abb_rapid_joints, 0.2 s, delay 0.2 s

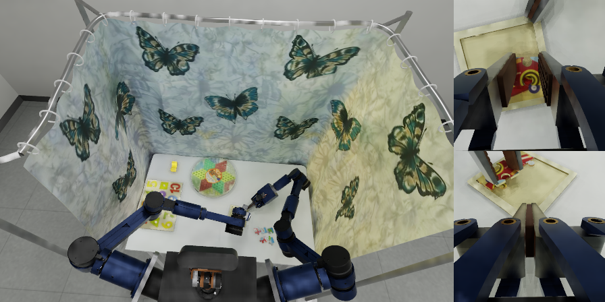R joints 152 -117 -55 -28 112 -142, 410 -165 22, -37 67 -64, 87 49 0, 0. L joints 0 113 -56 -68 69 -80, 356 -129 39, 31 -11 -94, -36 -93 -1, 21. Camera -146 -44 1390, 57 2 -82, 6 -100 2
T_ROB_R: MoveAbsJ [151.6,-117.0,-54.6,-28.0,111.6,-142.0], vmax, fine, tool0;
T_ROB_R: g_MoveTo 0.0;
T_ROB_L: MoveAbsJ [0.5,113.5,-56.3,-68.5,68.6,-80.0], vmax, fine, tool0;
T_ROB_L: g_MoveTo 21.5;

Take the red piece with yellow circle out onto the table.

T_ROB_R: MoveAbsJ [151.7,-117.2,-54.8,-28.7,111.5,-141.8], vmax, fine, tool0;
T_ROB_L: MoveAbsJ [0.2,114.7,-58.4,-70.9,62.6,-59.5], vmax, fine, tool0;
T_ROB_L: g_MoveTo 18.2;
